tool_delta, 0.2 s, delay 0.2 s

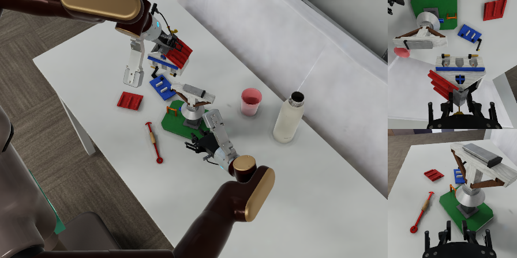R 14 1118 608, -49 48 73, 84 2 55, 22. L -76 896 773, 22 87 44, -91 1 42, 26. Camera 1218, 0 87 49, 100 0 0

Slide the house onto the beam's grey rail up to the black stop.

R500500500500500500501 L530487493500499498474
